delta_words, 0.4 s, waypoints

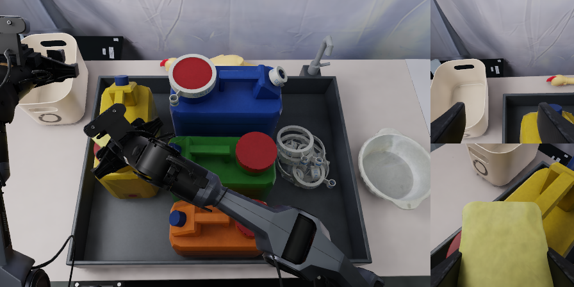R -198 641 307, -51 70 51, 70 -1 72, 63. L -315 492 409, -6 55 83, 100 8 2, 60. Camera 920, 1 91 42, 100 -1 0

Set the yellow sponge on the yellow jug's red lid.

R left 12 down 4 near 4 tipaway 1 ccw 1 tipleft 2 close 5 L left 6 down 2 away 2 tipright 1 open 1
